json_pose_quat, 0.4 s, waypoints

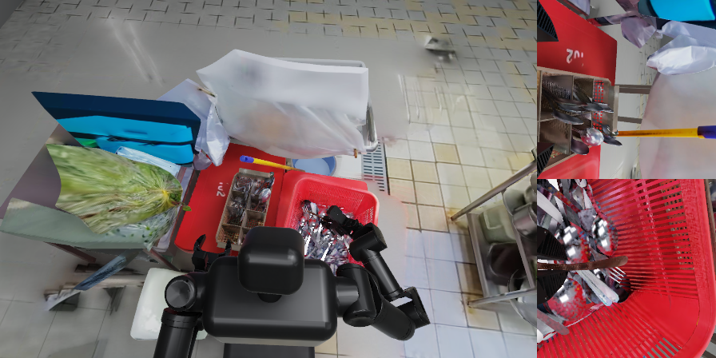R 394 -245 114, 45 45 -77, 80 -59 12, 10. L 262 222 251, 95 -16 -28, -16 -99 2, 94. Camera -113 2 1386, 50 2 -87, 4 -100 0
{"right": {"position": [0.394, -0.245, 0.114], "rotation": [0.098, -0.831, -0.444, -0.321], "gripper": 0.010}, "left": {"position": [0.262, 0.222, 0.251], "rotation": [0.054, 0.796, -0.059, 0.599], "gripper": 0.094}}

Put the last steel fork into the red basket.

{"right": {"position": [0.390, -0.245, 0.078], "rotation": [0.099, -0.834, -0.439, -0.318], "gripper": 0.000}}
